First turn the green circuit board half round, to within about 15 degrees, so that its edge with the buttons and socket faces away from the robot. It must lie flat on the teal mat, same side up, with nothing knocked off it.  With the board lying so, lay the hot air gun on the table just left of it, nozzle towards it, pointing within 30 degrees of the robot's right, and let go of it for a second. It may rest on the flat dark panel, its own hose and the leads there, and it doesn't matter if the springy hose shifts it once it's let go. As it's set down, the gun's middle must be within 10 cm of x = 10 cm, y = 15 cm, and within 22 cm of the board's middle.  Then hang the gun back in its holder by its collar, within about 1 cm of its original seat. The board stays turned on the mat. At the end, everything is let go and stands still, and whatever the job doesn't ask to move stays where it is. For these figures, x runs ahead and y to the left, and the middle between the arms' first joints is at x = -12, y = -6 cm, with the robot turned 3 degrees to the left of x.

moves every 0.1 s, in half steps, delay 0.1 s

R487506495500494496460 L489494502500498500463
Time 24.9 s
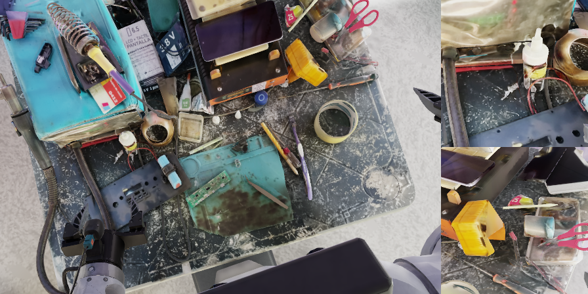C577 R587665322446558562575500566082e624598211 L449701270487561578598498518082e453625150

R474512488499488491460 L478490502500496500463
R439526475498474482469 L456478505501492503476
R413540464497464473488 L442470506501490503495
R394544457496458471500 L433466509503488503500
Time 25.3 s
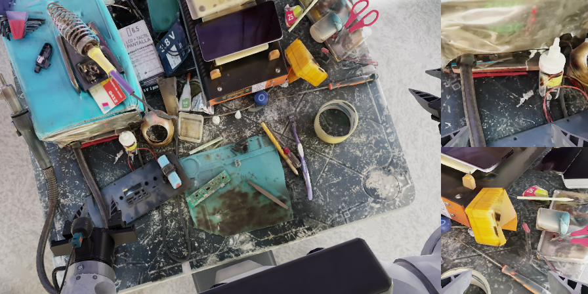C577 R581670319446564555567492574041e626597214 L443699271483561577597498523046e453625150

R393544456496456471500 L433466509503488503500
R391546454496454471500 L433466509501488503500
R389546453494454470500 L432464511502486501500
R388544452494454470500 L434464512504488501500
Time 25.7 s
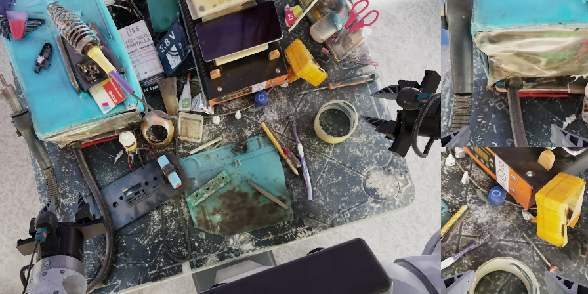C577 R562679310449577538540483590039e630594228 L430692272476560576595499531046e453625150

R387544454496452471500 L438466511503488503500
R388544452496450471500 L457476507503492503500
R388544452497450469500 L472482507503496503500
R386542451497450469500 L488492504
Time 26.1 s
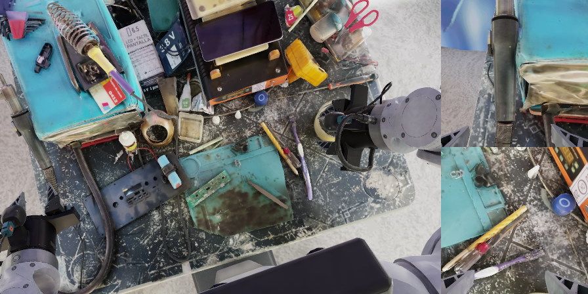C577 R542689302459589521508481598039e628595259 L419687273470559575593500537046e453627151

R386544450497446469500 L495496502
R390548451497446467500
R390548451497448469500
R389546448496450471500
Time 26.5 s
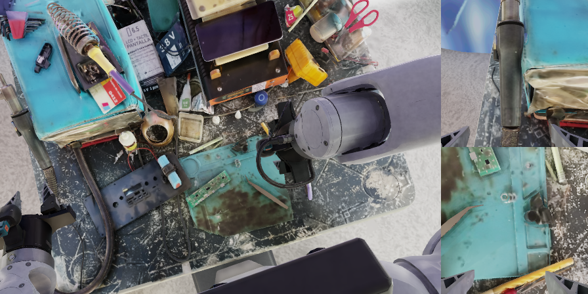C577 R522698294477597507473486595039e603595299 L418686274469558575593501538046e453627151

R393546450496452471500e277510580
R409538458498460476500e297494547
R424528474501466479500
R451518484501478485500
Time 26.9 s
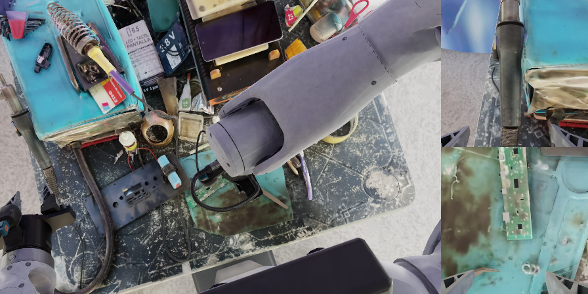C577 R504707285495600500446497584039e566597314 L418686274469558575593500538046e453627151

R467512490501486492500
R485506494501494496500e454480498
R494502500e471478498
R498498506
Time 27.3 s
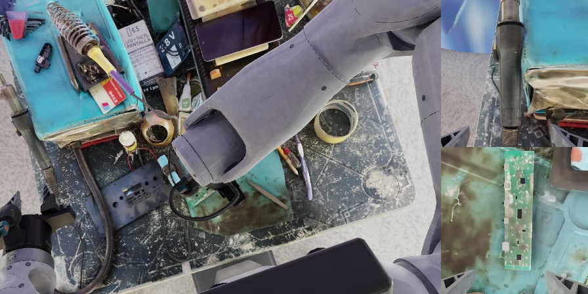C577 R499709283500600499440501580039e552596314 L418686274469558575593500538046e453627151

hold
hold
hold
R492514497
R488526493
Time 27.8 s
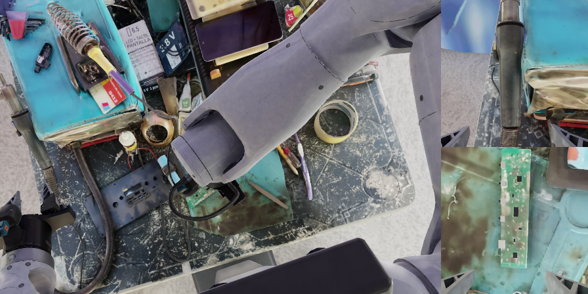C577 R498709283500600500439500579039e550595314 L418686274469558575593500537046e452627151

R480548484
R476560478e440528484
R480560480e439522482
R483552487
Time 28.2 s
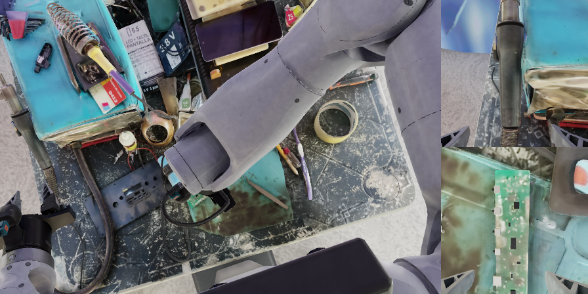C577 R494718281500600500440500580039e544601312 L418686274469558575593500537046e452627151

R492544493
R498538493
R501526498e477502492
R501518498e475494493
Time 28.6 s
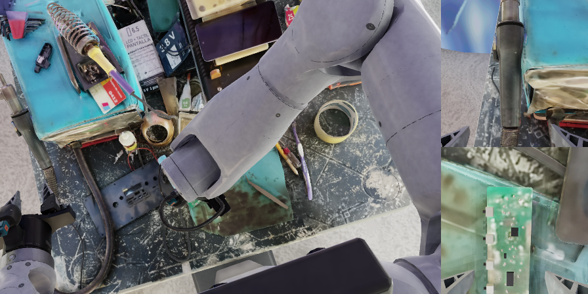C577 R493726279500600500440500580039e538605310 L418686274469558575593500537046e452627151

R499506504
hold
hold
hold
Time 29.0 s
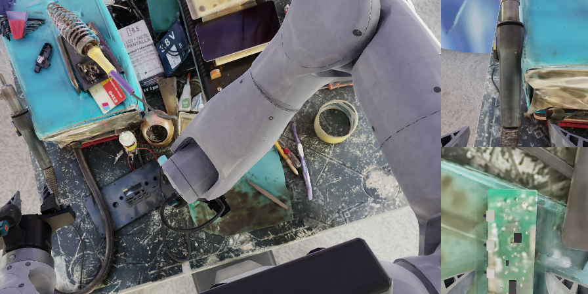C577 R493728279500600500439500579039e535604309 L418686274469558575593500537046e452627151

hold
R500500500500500500475
R500500500500500500475
R500500500500500500486
R500500500500500500490
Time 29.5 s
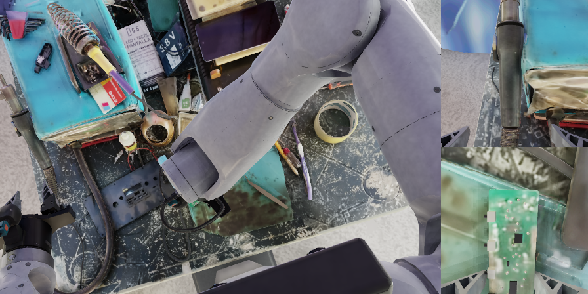C577 R493728279500600500439500579025e535604309 L418686274469558575593500537046e452627151

R500500500500500500490
R500500500500500500490
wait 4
R500494500
R500486500
R501476498
R501470498
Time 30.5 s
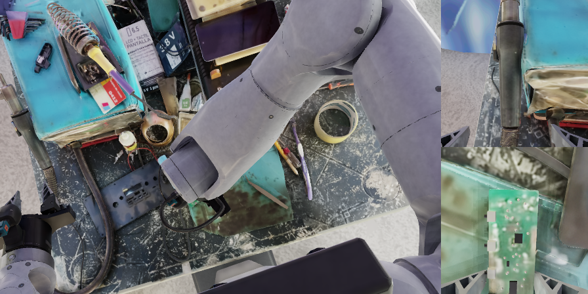C577 R493726279500600500439500579025e535603309 L418686274469558575593500537046e452627151

R507476494499482502490e484458498
R512482490499464502490e469452493
R521490489501436498490
R521494482501416498490
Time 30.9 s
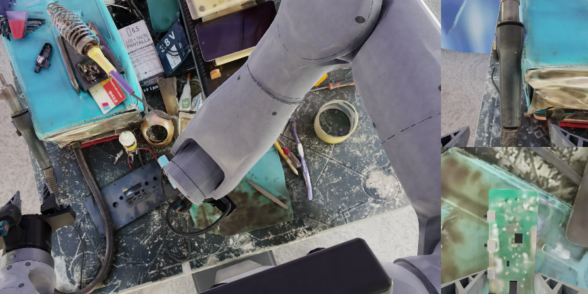C577 R494722278499600500426500567025e531596308 L418686274469558575593500537046e452627151

R526496482503400499490
R527498480503392499490
R528498483503388497490e451472465
R525498484503384497490e462482469
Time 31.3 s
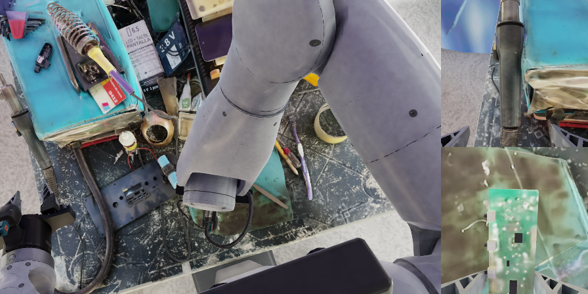C577 R498722275499600500400499500025e519587301 L418686274469558575593500537046e452627151

R520500486501388498490
R516502491501386498490
R510500497501384498490e468488467
R507500498503386497490e480494478
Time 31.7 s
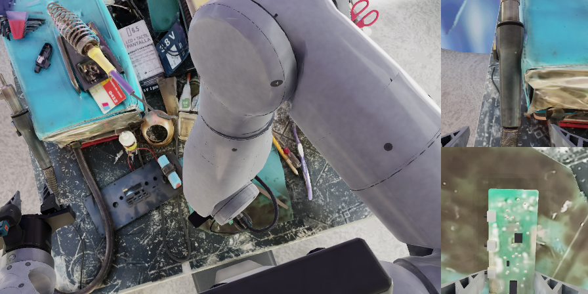C577 R501722272499600499434499425025e510583293 L418686274469558575593500537046e452627151

R503502499501392498490
R506504496501392498490
R506504502503400499490e498504499
R504504500500410500490e507508509
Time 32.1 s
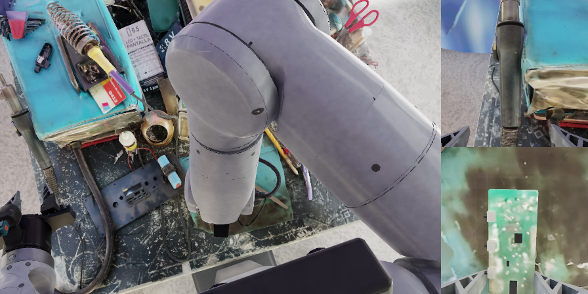C577 R501722273500600500509500400025e506582289 L418686274469558575593500537046e452627151

R502506494498430499490
R504508495498446499490
R503510497500462500490e508514512
R503510499500476500490e518518521
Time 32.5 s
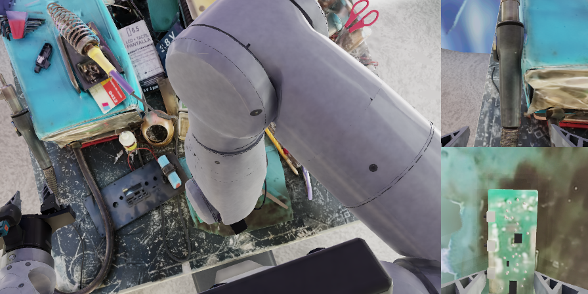C577 R501724273500600500555500416025e506583289 L418686274469558575593500537046e452627151

R500512496498492499490
R497514497
R499514497e528526529
R501514498e537530539
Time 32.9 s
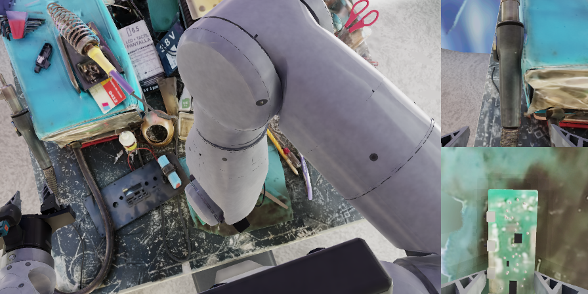C577 R501726273501600501561500421025e509586292 L418686274469558575593500537046e452627151

R500510494
R500508496
R499504497e519514518
Re519510518
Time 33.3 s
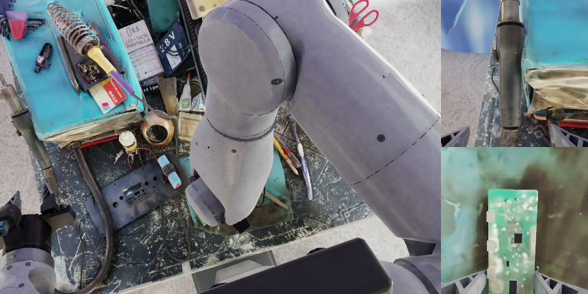C577 R501728272501600500561500421025e513590296 L418686274469558575593500537046e452627151

hold
hold
hold
hold
R498500499499500502516
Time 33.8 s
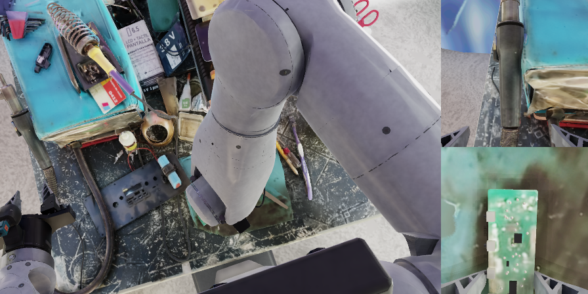C577 R502728272501600500561500420025e515591298 L418686274469558575593500537046e452627151

R500500500499500502516
R500500500500500500511
hold
hold
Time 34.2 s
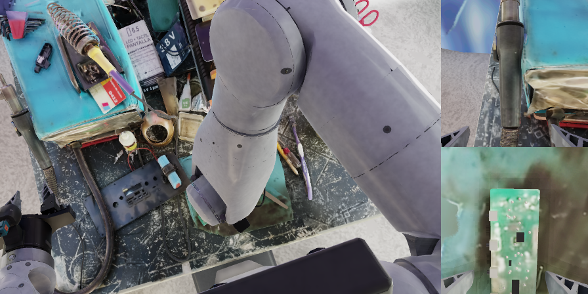C577 R501728273500600500560500420039e515591298 L418686274469558575593500537046e452627151

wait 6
R500488500 L496512511
R500478500 L492524523
R503456503e537474526 L484544539
R504442506e549464535 L479556552
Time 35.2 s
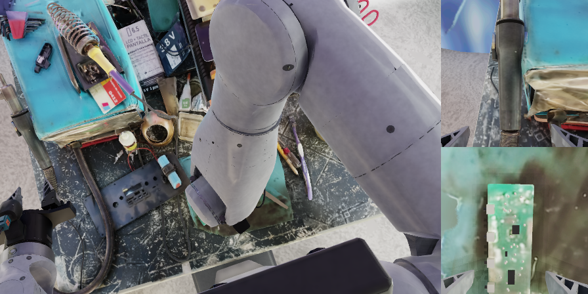C577 R501725272501600500561500421039e516588299 L417690277469559575593500537046e451631154

R520440514 L477560557500498500500
R539444523 L476558559
R570454536 L478552554
R591460548e569446526 L481548551
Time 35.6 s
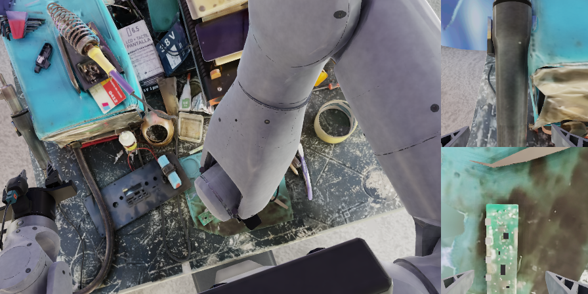C577 R507714274500600499561499421039e525580304 L412702287469559575592500538046e447641165

R604462553e576446524 L487538542
R603462549 L489530534
R598466547 L494520523
R590468544 L496514516
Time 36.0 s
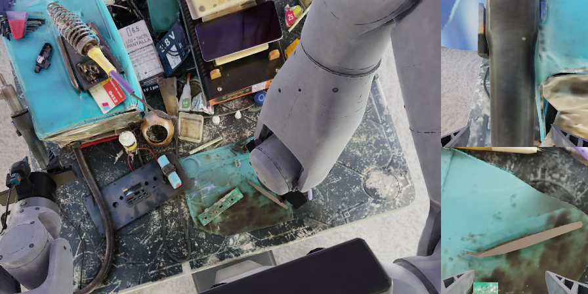C577 R527707283500600499562500421039e537570307 L409709294469559575592501538046e444646173

R563476532 L501506509
R541484522 L503502503
R518492509
R507498505
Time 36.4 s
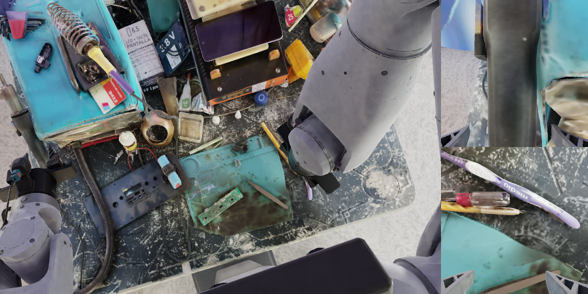C577 R538703288500600500561500421039e544563307 L409710296469559575592501538046e444648174

hold
hold
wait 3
L500502500500500500460
L500500500500500500460
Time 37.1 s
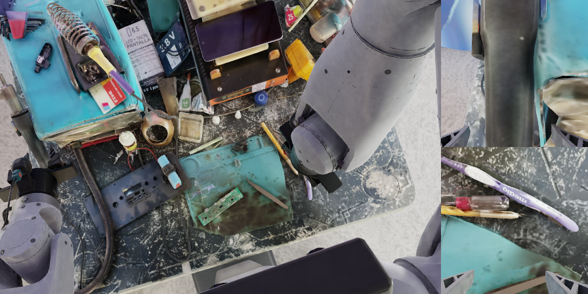C577 R538703288500600500561500421039e545563307 L409710296469559575592500538039e444648174

L500500500500500500468
L500500500500500500477
L500500500500500500477
L500500500500500500477
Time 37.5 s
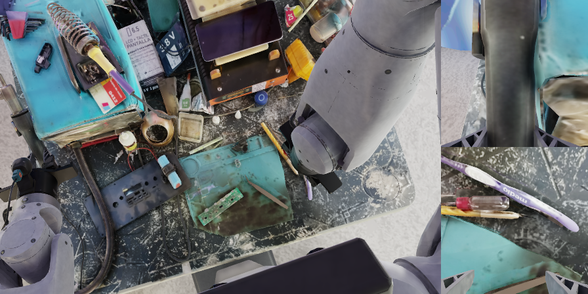C577 R538703289500600500561500420039e545563307 L409710296469559575592500538023e444648174

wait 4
L500492500
L500482500
L500460496504500501490
L499444491508500503490
L504442478511506504490
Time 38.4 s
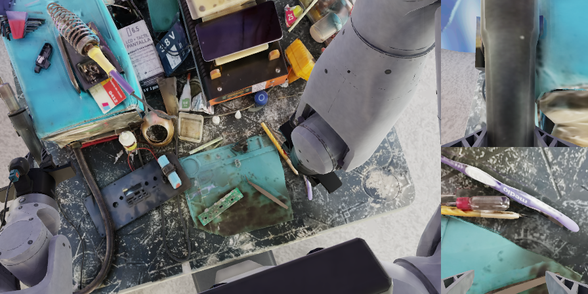C577 R538703289500600500561500420039e545563307 L410706295469558576592500538023e444646172

L506448466512514507490
L519472454502530505490
L529490449494544504490
L532500448488552504490
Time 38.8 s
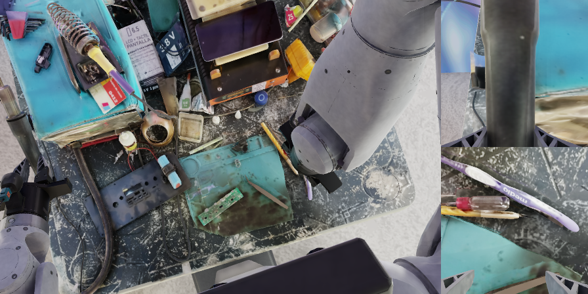C577 R538703289500600500561500420039e545563307 L414697289480552583597500523023e441637164

L535504447486556503490
L535508447485558505490
L535512447485556507490
L534514449484556509490
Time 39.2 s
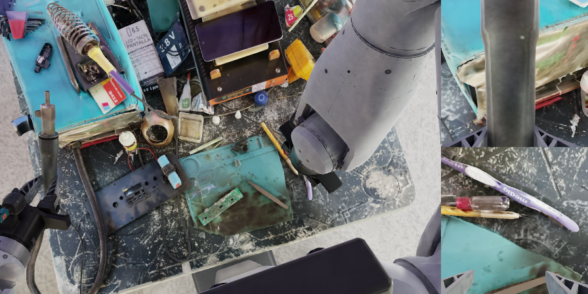C577 R538703289500600500561500420039e545563307 L423697280513559580598502483023e428622161

L536518449484556509490
L537522452483554511490
L539524453483554513490
L542528456484554515490
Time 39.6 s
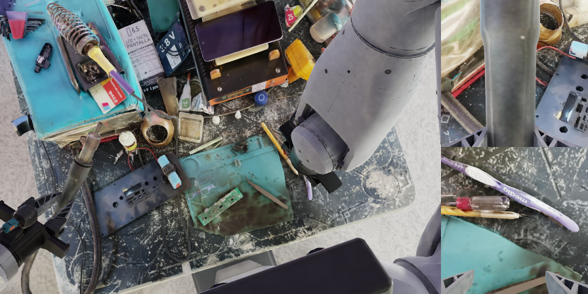C577 R538703289500600500561500420039e545563307 L431700270537568563584505446023e418613166

L542532456483554517490
L542532460483554522490
L542532462483554522490
L544534463483554522490
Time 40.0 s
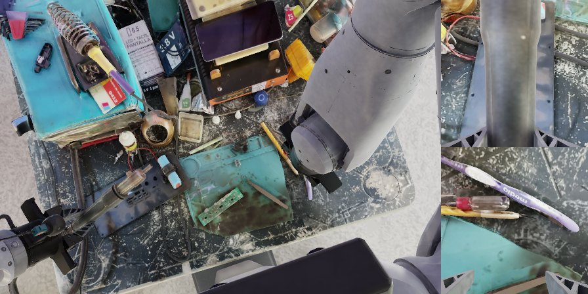C577 R538703289500600500561500420039e545563307 L440706262547579539557506418023e409608176

L540534466485554524490
L541530477488550521490
L542528484491544518490
L534534489495532513490
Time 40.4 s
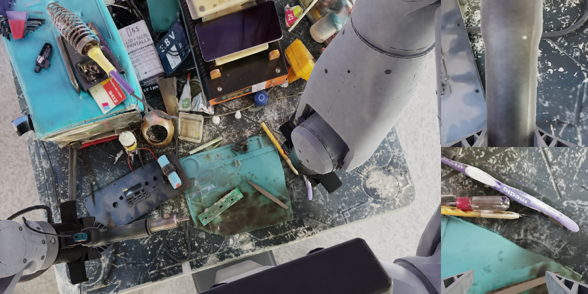C577 R538703289500600500561500420039e545563307 L447714253542590511521502402023e407614183

L527536495495522509490
L513542499497510503490
L507544505
L499536502
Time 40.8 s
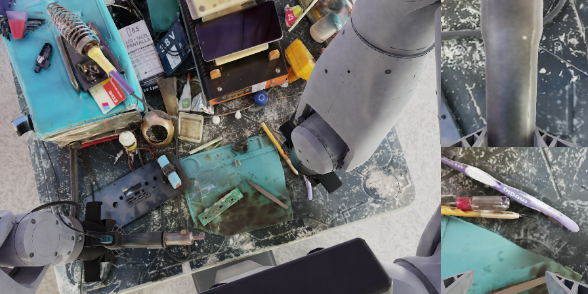C577 R538703289500600500561500420039e545563307 L452722252538592503507500400023e410624185

L500524500
L497516501
L498512499
L498506499
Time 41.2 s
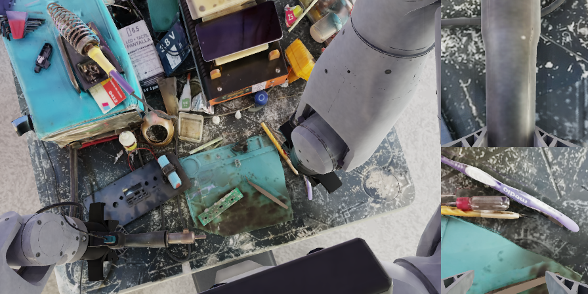C577 R538703289500600500561500420039e545563307 L452726252538592503508500400023e412627185

hold
hold
hold
hold
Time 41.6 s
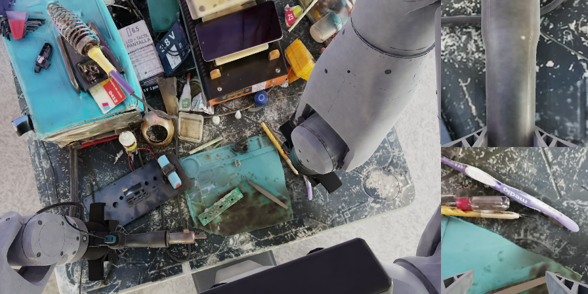C577 R538703289500600500561500420039e545563307 L452727252538592503508500400023e412627185

hold
hold
hold
hold
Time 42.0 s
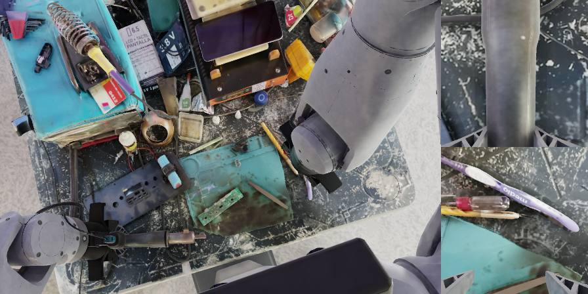C577 R538703289500600500561500420039e545563307 L452727252538592503508500400023e412627186

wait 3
L500500500500500500529
L500500500500500500529
L500500500500500500524
L500500500500500500505
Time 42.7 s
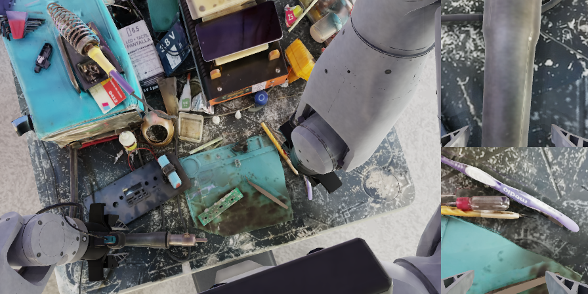C577 R538703289500600500561500420039e545563307 L452727252538592503508500400048e412627186

hold
hold
hold
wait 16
L502500505501506498487
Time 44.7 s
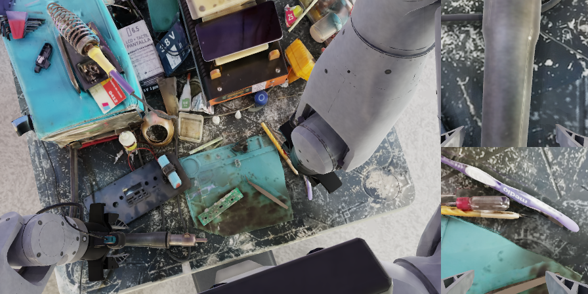C577 R538703289500600500561500420039e545563307 L452727252538592503508500400051e412628186

L505500508500512496487
L503498510501508496460
L502498507503502499460
L501500503500500500474
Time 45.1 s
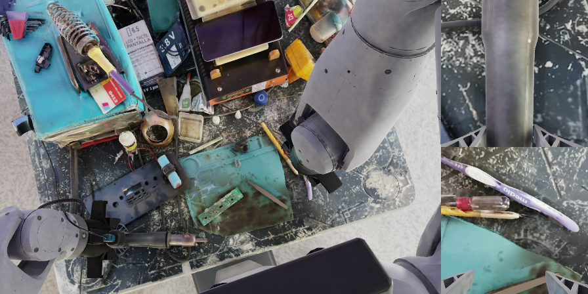C577 R538703289500600500561500420039e545563307 L452727253540592501502500400024e413629187

L500500500500500500477
L500500500500500500477
L500500500500500500477
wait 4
L500488500
L500478500496500499490
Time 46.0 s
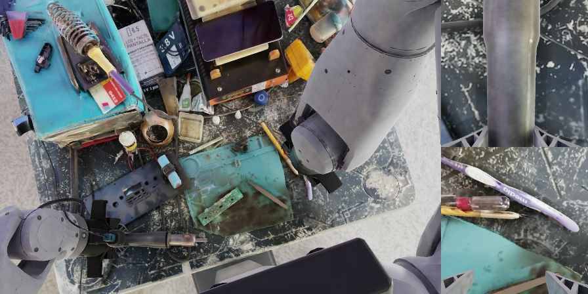C577 R538703289500600500561500420039e545563307 L452727253540592501502500400023e413629188

L499454497475502499490
L496434500456502499490
L490430528467488490490
L481442535480476486490
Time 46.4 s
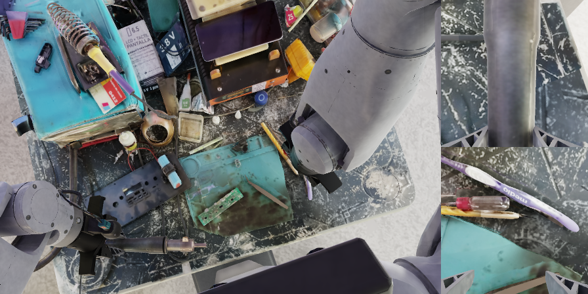C577 R538703289500600500561500420039e545563307 L452715252544587480503476403023e411629192

L462458533492464482490e474464507
L456464537502454477490e472448490
L438472528503450480490
L445474529504448478490
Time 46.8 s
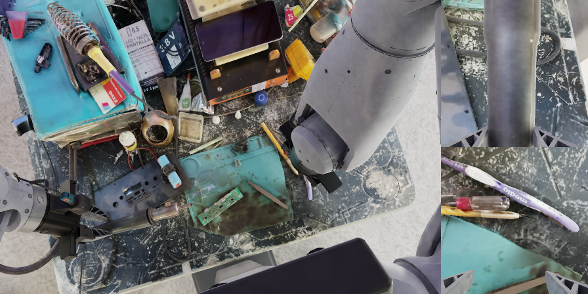C577 R538703289500600500561500420039e545563307 L447707259561579492524472407023e408625194

L446478525503448480490
L446478525505448481490
L447480527506448483490
L450484526506448483490
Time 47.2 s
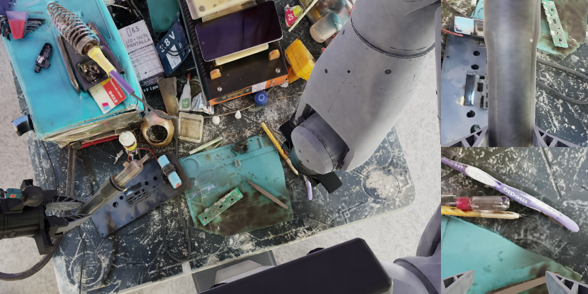C577 R538703289500600500561500420039e545563307 L437701266571568521552470420023e407620187

L454488528507448486490
L454492528507446488490e503476469
L455492528508446490490e507480469
L457496529507448492490
